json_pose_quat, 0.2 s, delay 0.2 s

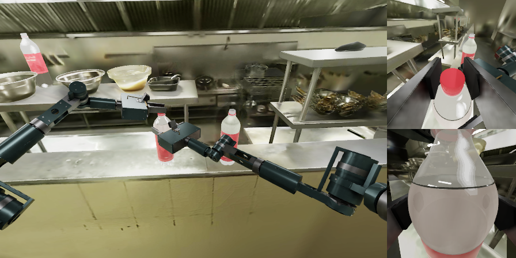R 781 131 193, 70 71 0, 71 -70 0, 78. L 780 125 279, 34 -91 -25, -94 -35 -1, 29. Base. Head 0 31. Camera 98 0 592, 86 0 -52, -1 -100 -1
{"right": {"position": [0.781, 0.131, 0.193], "rotation": [0.273, -0.652, -0.274, -0.652], "gripper": 0.078}, "left": {"position": [0.780, 0.125, 0.279], "rotation": [0.347, 0.649, -0.453, 0.503], "gripper": 0.029}, "base": [0.000, 0.000, 0.000], "head": [0.000, 0.549]}

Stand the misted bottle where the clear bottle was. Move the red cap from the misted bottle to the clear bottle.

{"right": {"rotation": [0.274, -0.652, -0.273, -0.652], "gripper": 0.063}, "left": {"position": [0.780, 0.124, 0.280], "rotation": [0.357, 0.641, -0.464, 0.497], "gripper": 0.018}, "head": [0.000, 0.547]}
